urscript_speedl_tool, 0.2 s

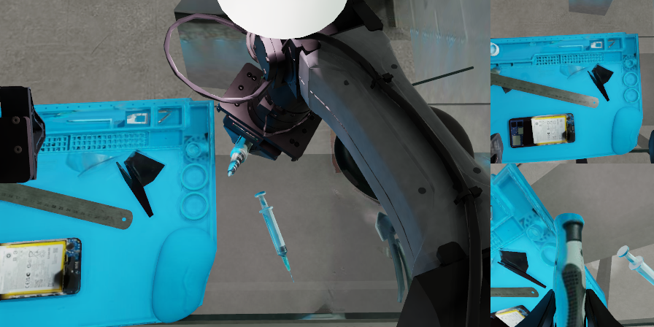R 3 584 244, -30 95 1, 83 27 -49, 21. L -224 398 173, 1 89 45, 100 -2 2, 98. Camera 700, 0 94 34, 100 0 0

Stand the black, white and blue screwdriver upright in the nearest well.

speedl(in_tool([-0.067, -0.024, 0.012, 0.06, -0.51, 0.49]), a=5) # right
rq_move(255) # right
speedl(in_tool([0.000, 0.000, 0.000, 0.00, 0.00, 0.00]), a=5) # left
rq_move(0) # left
